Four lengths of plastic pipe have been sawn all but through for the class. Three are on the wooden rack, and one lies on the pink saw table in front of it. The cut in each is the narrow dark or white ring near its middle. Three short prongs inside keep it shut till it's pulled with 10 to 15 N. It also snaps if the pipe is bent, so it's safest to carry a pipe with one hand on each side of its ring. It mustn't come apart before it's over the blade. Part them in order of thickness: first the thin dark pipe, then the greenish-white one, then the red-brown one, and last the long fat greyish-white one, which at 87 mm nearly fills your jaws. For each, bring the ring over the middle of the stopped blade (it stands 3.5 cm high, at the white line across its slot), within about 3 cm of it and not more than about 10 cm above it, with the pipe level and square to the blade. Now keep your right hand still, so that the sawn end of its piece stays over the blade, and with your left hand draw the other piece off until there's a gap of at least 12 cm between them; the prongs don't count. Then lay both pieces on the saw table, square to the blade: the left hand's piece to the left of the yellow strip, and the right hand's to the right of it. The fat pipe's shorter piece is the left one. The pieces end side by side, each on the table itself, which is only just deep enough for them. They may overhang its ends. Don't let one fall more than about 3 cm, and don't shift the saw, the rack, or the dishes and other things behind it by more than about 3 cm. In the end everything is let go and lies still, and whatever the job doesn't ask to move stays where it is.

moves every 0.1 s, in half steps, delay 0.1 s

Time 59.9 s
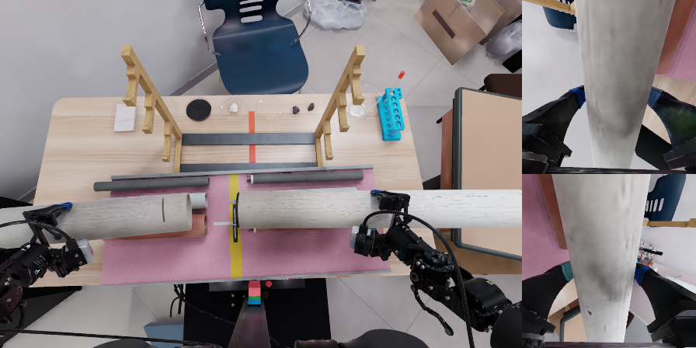C573 R568662275482570569497430571088e594585210 L399659268516568571503572431087e406579207

R496502500 L452504494496496504490
R504500500 L455500495497496505490
R504500500 L469502495
L473502495
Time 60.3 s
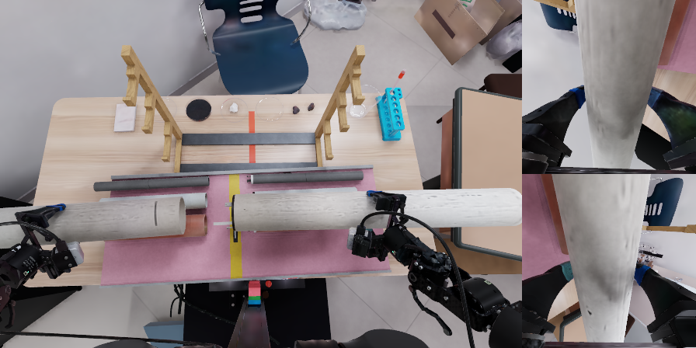C573 R566663274480570568498430571087e594585210 L394660267517569571502571430087e406581208

L475502496
L475500496
L475500496
L475500496
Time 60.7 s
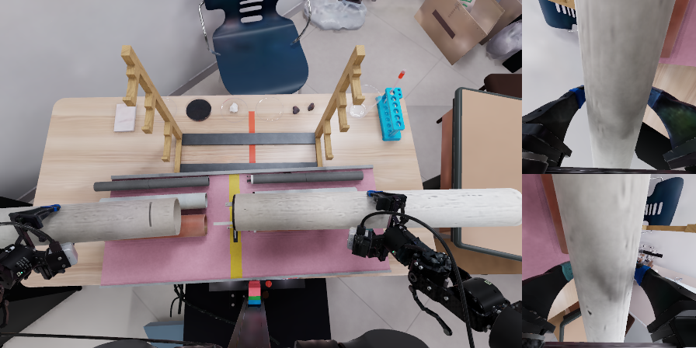C573 R566663274480570568498430571087e594585210 L391660267517569570502571430087e406582208

L481500497
L486498497
L490498497
L490500497
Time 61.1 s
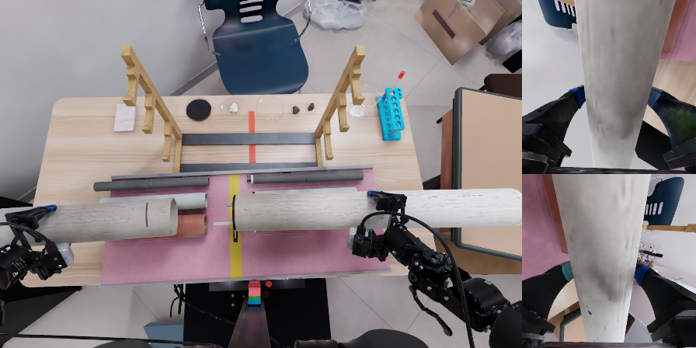C573 R566663274480570568497430572087e594585210 L389660267516569570502571430087e406583208

L490500497
L490500497
L492500498
L494500499
L496500500
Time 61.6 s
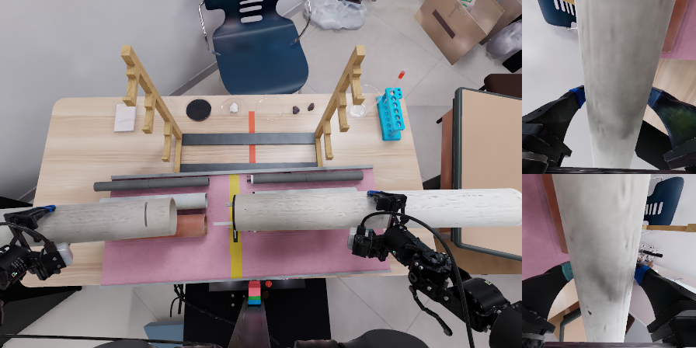C573 R566663274480570568497430571087e594585210 L389660267516570570502571429087e406583208

L498498499
L498498499
hold
hold
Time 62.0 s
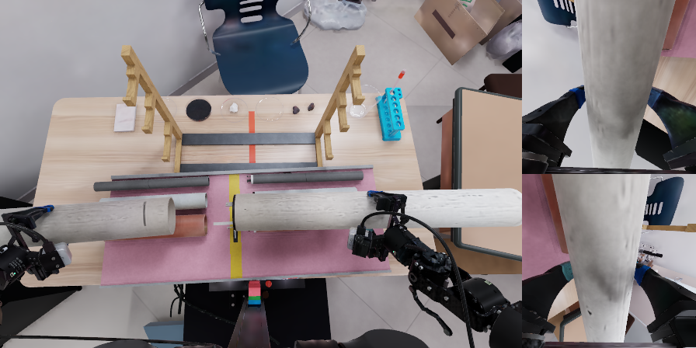C573 R566663274480570568497430571087e594584210 L388660267515570570502571429087e406583208

hold
R508496484501496507490 L522500482499506493490
R515494465501492516490 L545498464501510485490
R525508450488496510490 L559510449490508488490
R530520445478502500490 L561520446479504494490
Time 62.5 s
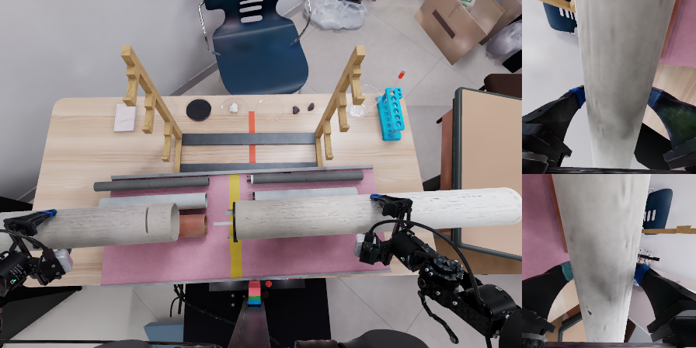C573 R567661271472568568499429570087e593581209 L393659263520569570504571430087e406580208

R529518452477502497490 L560518447478502495490
R522518451476500499490 L560520447479502496490
R522518448475502501490 L561522446477502497490e509472522
R524520447476502499490 L560520447477502497490e508476524
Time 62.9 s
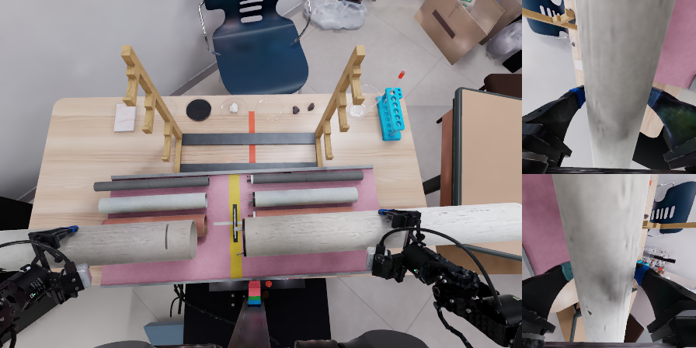C573 R572664261474577558498440580087e592576209 L403662253521577560504560420087e408574209

R523534454478502500490 L555534454479502496490
R519546458480502499490e504514518 L547544461484502496490
R513544464484502501490e504516518 L539542468487502496490
R505540476487502503490 L524538479490504497490
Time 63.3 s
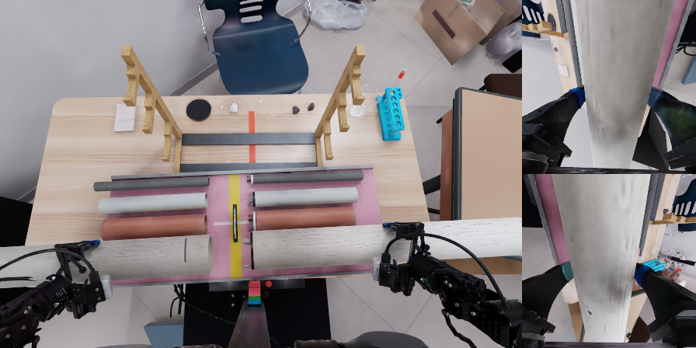C573 R576670254475584548497450586087e593576210 L412669246521584550505550414087e408574211

R502538487492502503490 L513538488495502497490
R501536489493502501490 L508534493
R502532487494502499490 L503528490496502500490
R504526488 L504524491
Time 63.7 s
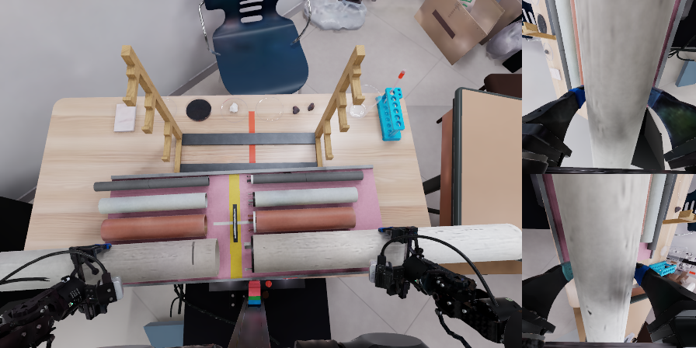C573 R576676252474585546499453588087e593581211 L414675244523585548505548412087e406579211

R503522490 L504522491
R501520489495500502490 L504520491
R501520489493500501490 L504518491496502498490
R501520489493500501490 L506518492
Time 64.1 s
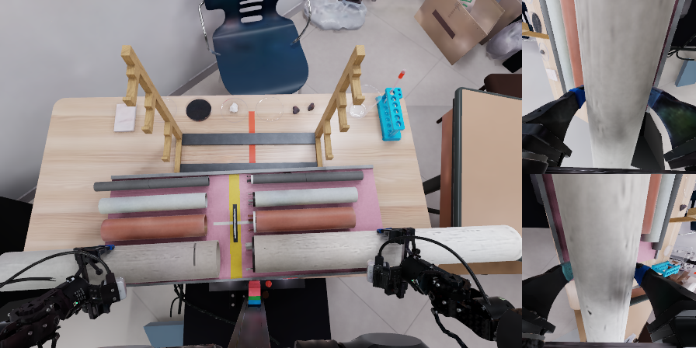C573 R577679252475586545498453588087e594585211 L414679244523585547505547412087e406583210

R501518489 L506516492
R501512489496502500514 L506510492496502500514
R501508489496502500505 L504506493496502500505
R498506490 L505502494
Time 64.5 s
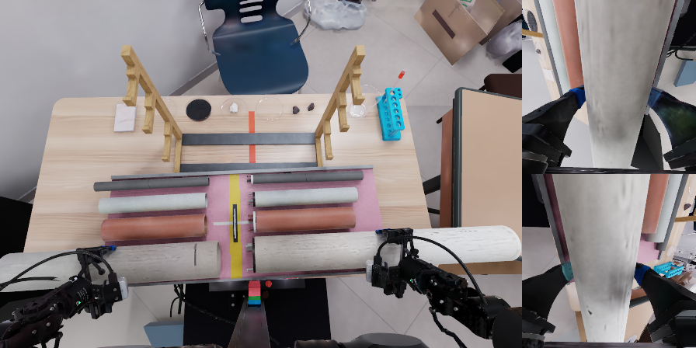C573 R577681252475586545498453588089e594586211 L414680244522586547505547412089e406585210

R498510481490500502500 L506506487
R499512479490500502500 L506506487
R503512481491502500500 L506508487
R501510485493502501500 L505506489
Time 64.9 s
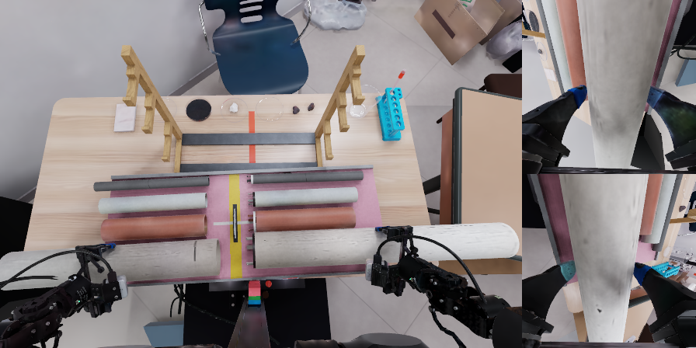C573 R576681253474585546498452588091e594586211 L414680244522585547505547412091e406584210

R502508487 L504504491
R504506488 L503502495
R503506490 L503502495
R503506490 L502502496
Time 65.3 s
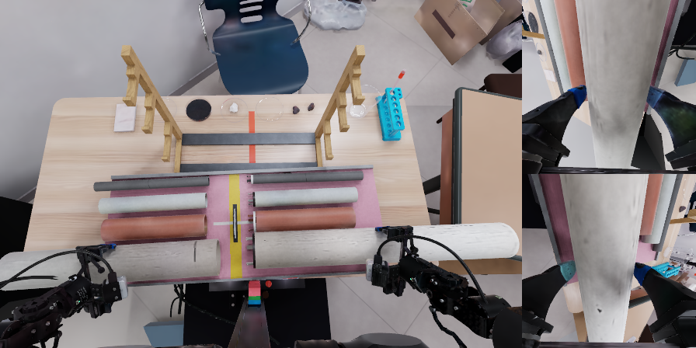C573 R576681253474585546498452588092e594586211 L414680244523586546504547412091e406584210

R503504490 L500502496
R503504490
R502506492
R502506492
R502504492
R505488489 L497484492
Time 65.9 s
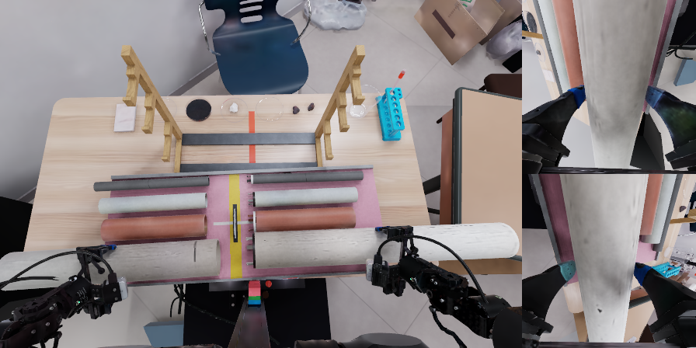C573 R576681253474585546499452588092e594586211 L414680244523586546504546411091e406584210

R509470487 L495470484
R511442483 L488444479
R507420490 L488426479
R499412497506498501500 L491418487
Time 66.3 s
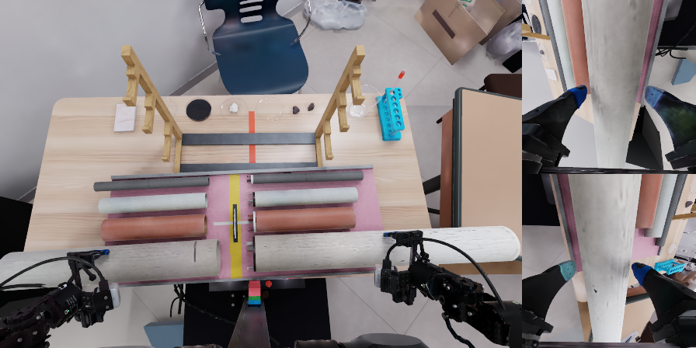C573 R580674248476588542499457590092e593577212 L413673240523586546504546411091e407576212

R495412502505498503500 L499418493
R490444511507498504500 L502450501e522456522
R493478514508498502500e492484512 L500482504e509486518
R489494513507498504500e498498513 L506500501
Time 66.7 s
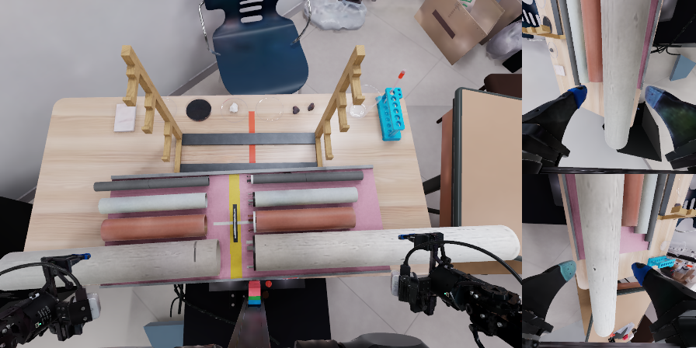C573 R581661246476588541499458591092e588564212 L411660238522587545504545411091e412564215

R492494512506498501500 L504498506
R493492514508498502500 L503498508
R492492516508498502500 L501498507
R495494511 L500498504
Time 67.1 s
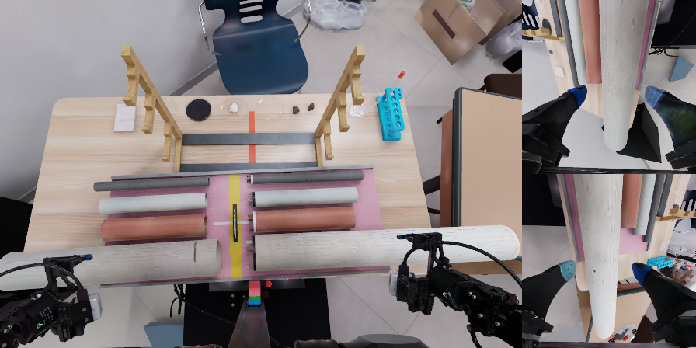C573 R580661246475588542499457590092e588564213 L412660238523586545504545411091e412564216

R495496506
R498498504
hold
hold
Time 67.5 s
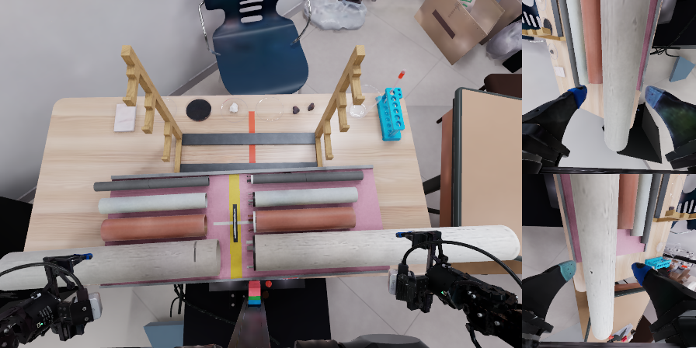C573 R579661247475587543499455589092e588564213 L412660238523586545504546411091e412564216

hold
hold
hold
hold
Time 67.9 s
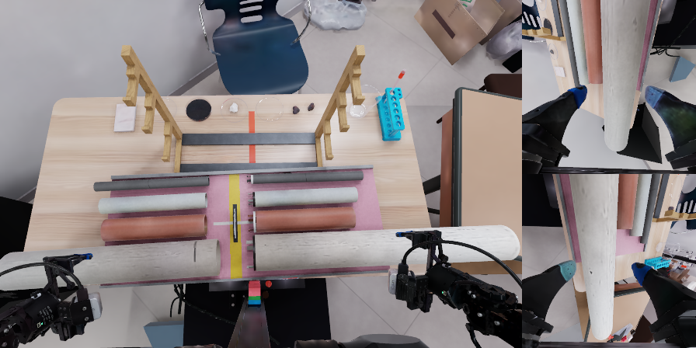C573 R579661248475587543499455589092e588564213 L412660238523586545504546411091e412564216

hold
hold
hold
hold
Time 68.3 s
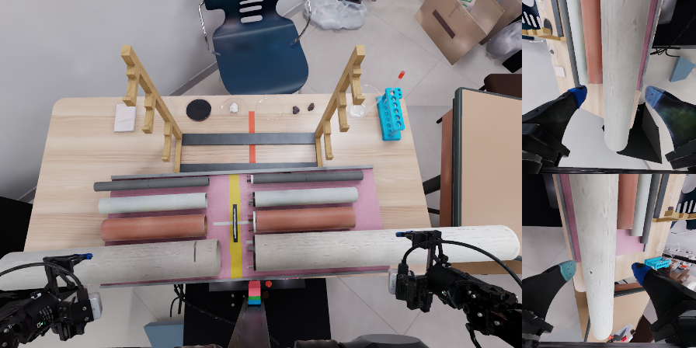C573 R579661248475587543499455589092e588564213 L412660238523586545504546411091e412564216

hold
hold
hold
hold
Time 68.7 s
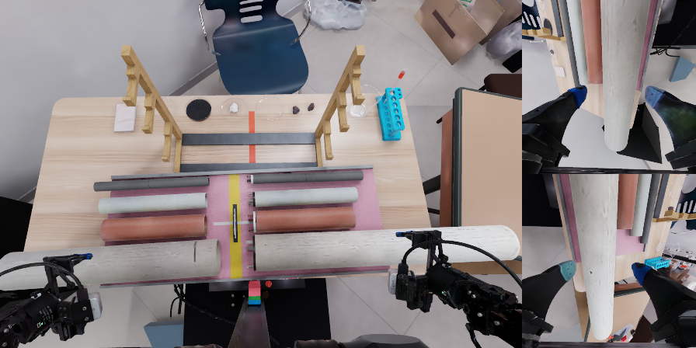C573 R579661248475587543499455589092e588564213 L412660238523586545504546411091e412564216

done
